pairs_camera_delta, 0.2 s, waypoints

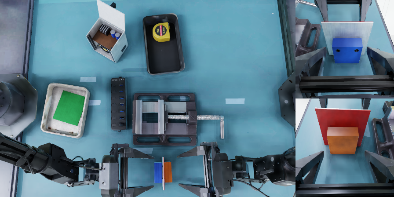R 101 203 728, -88 13 45, -4 -98 20, 70. L 1 203 714, 94 7 34, 0 98 -22, 69. Camera 806, -3 -22 -98

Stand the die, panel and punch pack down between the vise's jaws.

R: position x=+29 y=-24 z=-16 rotation rx=+1.4 ry=+9.1 rz=-15.3 grip=+1 | L: position x=-10 y=-1 z=-4 rotation rx=-5.7 ry=-3.6 rz=+1.1 grip=+1
